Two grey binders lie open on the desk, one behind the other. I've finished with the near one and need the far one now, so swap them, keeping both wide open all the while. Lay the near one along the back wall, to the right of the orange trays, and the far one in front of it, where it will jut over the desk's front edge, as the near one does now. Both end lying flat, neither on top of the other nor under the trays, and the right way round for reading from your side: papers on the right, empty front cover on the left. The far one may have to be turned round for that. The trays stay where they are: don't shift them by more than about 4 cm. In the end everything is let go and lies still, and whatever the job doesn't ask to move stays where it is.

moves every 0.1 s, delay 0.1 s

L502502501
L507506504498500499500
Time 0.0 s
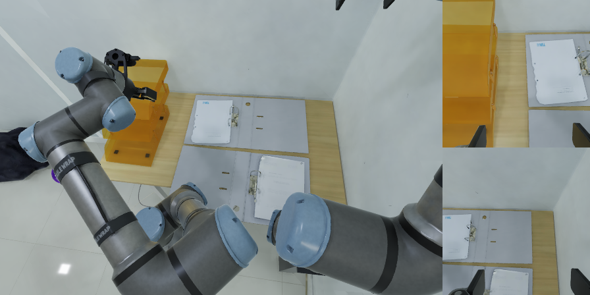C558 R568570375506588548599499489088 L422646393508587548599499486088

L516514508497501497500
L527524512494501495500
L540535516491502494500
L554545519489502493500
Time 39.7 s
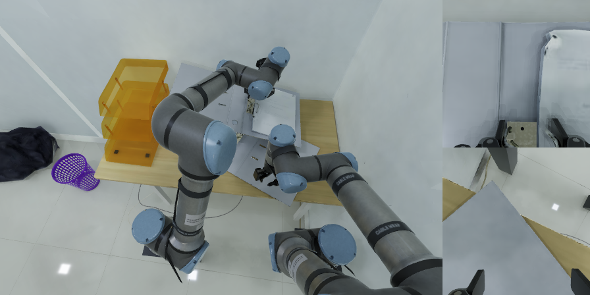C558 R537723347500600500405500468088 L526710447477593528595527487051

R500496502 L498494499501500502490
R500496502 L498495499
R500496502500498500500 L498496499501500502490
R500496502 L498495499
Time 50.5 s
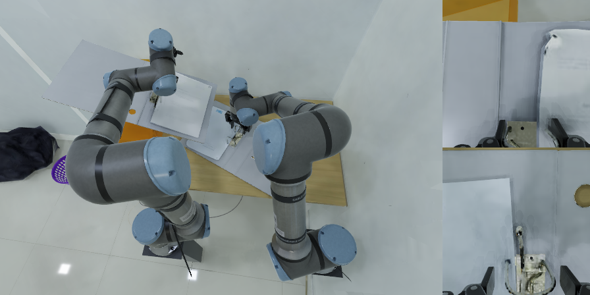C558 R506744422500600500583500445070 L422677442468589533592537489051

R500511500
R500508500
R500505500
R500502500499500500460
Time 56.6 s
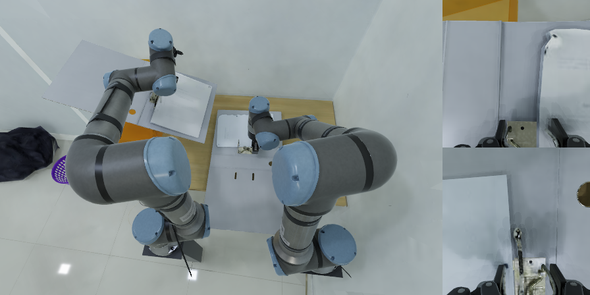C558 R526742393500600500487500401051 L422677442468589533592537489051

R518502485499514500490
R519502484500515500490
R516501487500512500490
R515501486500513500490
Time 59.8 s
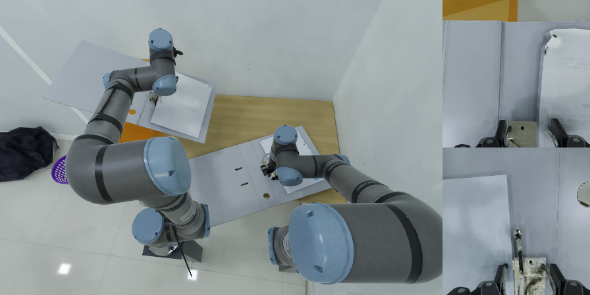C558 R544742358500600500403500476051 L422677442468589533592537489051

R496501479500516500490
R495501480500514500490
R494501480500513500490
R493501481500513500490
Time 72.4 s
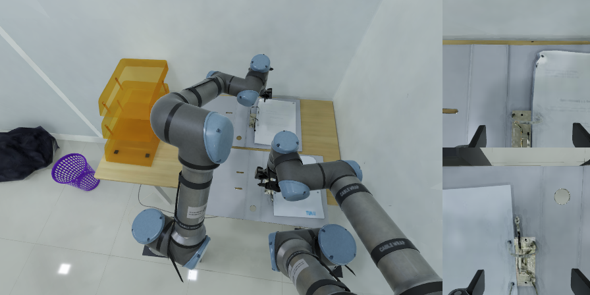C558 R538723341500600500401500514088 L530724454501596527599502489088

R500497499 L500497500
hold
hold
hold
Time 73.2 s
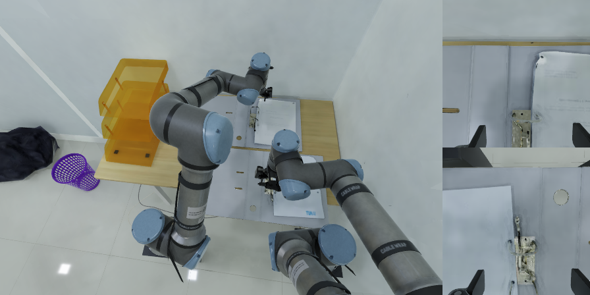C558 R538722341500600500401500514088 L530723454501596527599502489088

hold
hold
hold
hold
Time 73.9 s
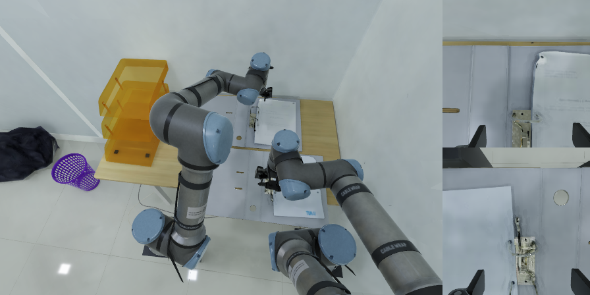C558 R538722341500600500401500514088 L530723454501596527599502489088

done
